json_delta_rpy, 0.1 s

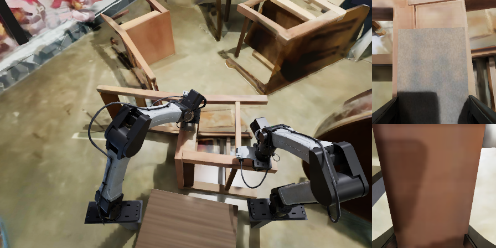R 177 -268 347, -2 -1 -100, 99 -15 -2, 43. L 423 11 370, 56 -10 -82, -17 -98 1, 61. Camera -176 20 1202, 55 1 -83, -1 -100 -2

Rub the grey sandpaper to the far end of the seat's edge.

{"right": {"grip": 0.00}, "left": {"position": {"x": 12.5, "y": -1.4, "z": -0.8}, "rotation": {"roll": -0.1, "pitch": -0.7, "yaw": 0.5}, "grip": 0.20}}
